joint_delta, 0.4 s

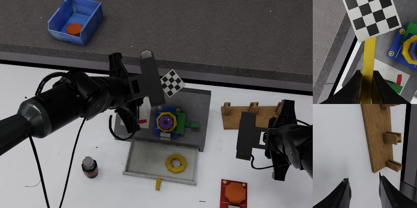R joints 12 100 -64 -15 24 -64, 429 -232 112, 57 1 -82, 82 1 57, 30. L joints -30 107 -81 7 25 34, 452 67 177, 65 -27 -71, -75 -38 -54, 10. Camera 18 -46 758, 57 10 -81, 18 -98 0

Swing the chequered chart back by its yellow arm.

R500500500500500500499 L497492525669439150498
